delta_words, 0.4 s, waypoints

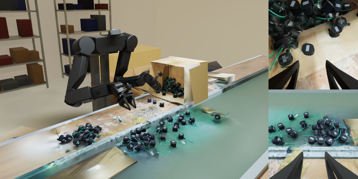R -13 574 1257, 56 53 -63, -74 -1 -67, 42. L 203 625 1720, 67 70 22, 32 0 -95, 51. Camera 700, 0 34 94, 100 0 0

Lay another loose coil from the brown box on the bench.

R right 0 open 1 L right 17 away 13 ccw 5 open 1
